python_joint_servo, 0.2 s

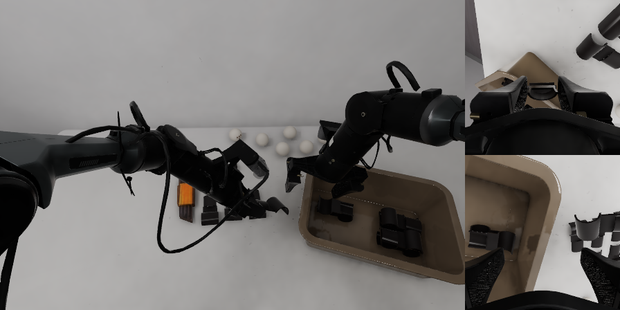R joints 23 102 -69 10 53 20, 324 -129 127, 7 19 -98, 4 98 19, 96. L joints -24 110 -63 -61 48 76, 289 -5 122, -4 -67 -74, 85 37 -39, 36. Camera 17 31 586, 66 1 -75, 0 -100 -2
right.servo_j([0.397, 1.784, -1.205, 0.174, 0.926, 0.346])
right.gripper.move(0.096)
left.servo_j([-0.424, 1.913, -1.102, -1.066, 0.835, 1.318])
left.gripper.move(0.036)

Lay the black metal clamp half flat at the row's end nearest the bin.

right.servo_j([0.298, 1.702, -1.031, 0.039, 0.778, 0.512])
right.gripper.move(0.099)
left.servo_j([-0.478, 2.007, -1.297, -0.776, 0.889, 0.840])
left.gripper.move(0.025)
